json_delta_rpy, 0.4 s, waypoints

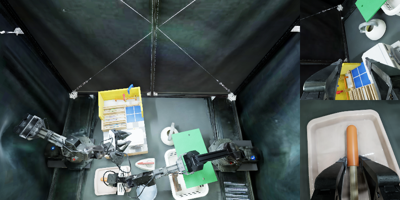R -158 239 14, 4 74 -67, 100 -5 1, 19. L 23 115 327, 43 -77 -47, -64 11 -76, 40. Camera -218 11 1244, 44 0 -90, 2 -100 0

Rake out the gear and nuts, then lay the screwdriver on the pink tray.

{"right": {"position": {"x": 3.4, "y": -8.5, "z": 39.3}, "rotation": {"roll": -0.1, "pitch": 0.1, "yaw": -0.5}, "grip": 0.00}, "left": {"position": {"x": 0.0, "y": -0.5, "z": -0.4}, "rotation": {"roll": -0.3, "pitch": 0.1, "yaw": 0.5}, "grip": 0.66}}
